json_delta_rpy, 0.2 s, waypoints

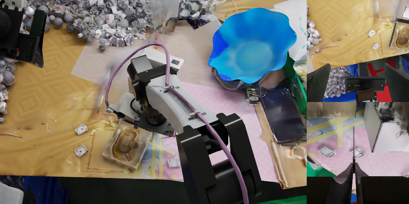R 305 -48 68, 11 -3 -99, 99 -7 11, 3. L 274 277 318, 49 0 -87, 1 -100 0, 87. Camera -63 -99 802, 52 14 -84, 26 -97 0

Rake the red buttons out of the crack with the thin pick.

{"right": {"position": {"x": 4.3, "y": 2.3, "z": 6.9}, "rotation": {"roll": 0.6, "pitch": -2.2, "yaw": -0.3}, "grip": 0.00}, "left": {"position": {"x": 0.1, "y": -0.1, "z": 0.1}}}
